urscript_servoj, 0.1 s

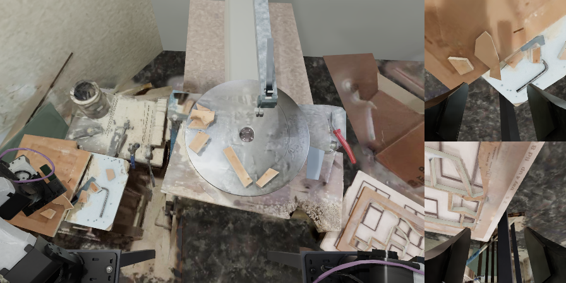R joints -98 156 66 2 0 5, -39 -600 -251, 0 -3 -100, -97 23 -1, 70. L joints 48 149 39 43 6 11, 197 510 -219, 34 22 -92, 58 -81 2, 78. Camera 55 1 738, 32 0 -95, 1 -100 0
servoj([-1.7167, 2.7263, 1.1516, 0.0323, -0.0038, 0.0829]) # right
rq_move(49) # right
servoj([0.8343, 2.5956, 0.6771, 0.7421, 0.1024, 0.1858]) # left
rq_move(27) # left

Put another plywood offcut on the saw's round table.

rq_move(48) # right
servoj([0.8683, 2.7922, 0.8241, 0.8410, 0.1049, 0.2142]) # left
